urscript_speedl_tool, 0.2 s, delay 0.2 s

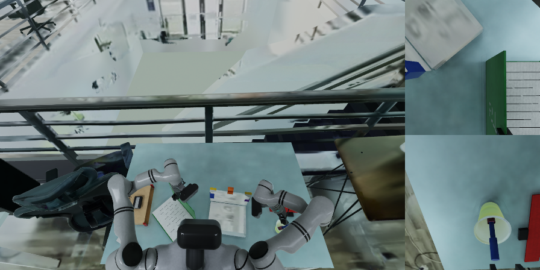R 397 1053 281, 52 85 -12, 15 6 99, 31. L -148 1034 392, 1 100 1, -74 1 -68, 3. Camera 1233, -2 78 62, 100 3 0

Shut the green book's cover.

speedl(in_tool([0.005, 0.000, 0.031, 0.03, -0.07, -0.01]), a=5) # right
rq_move(126) # right
speedl(in_tool([0.005, 0.001, 0.002, 0.01, 0.00, 0.62]), a=5) # left
rq_move(255) # left
